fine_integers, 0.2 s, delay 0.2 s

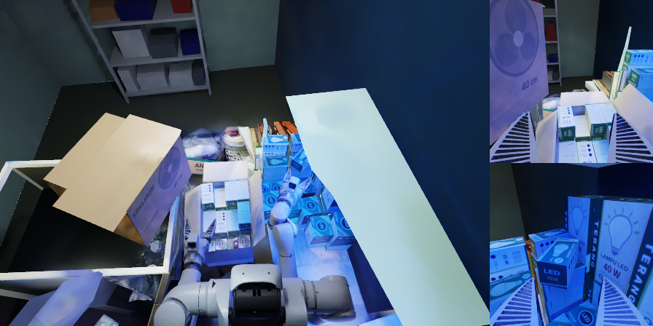R 585 -237 367, 82 -42 -38, -46 -89 -1, 98. L 358 243 356, 93 0 -37, -1 -100 -1, 119. Camera -90 15 1524, 55 2 -84, -1 -100 -3
58499,-23744,36667,23418,-5796,15769,9754,35800,24271,35564,-25990,249,-17554,11927

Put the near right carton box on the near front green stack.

53310,-24260,36817,24268,-4002,16496,9830,38092,21059,32485,-26527,409,-16808,10972
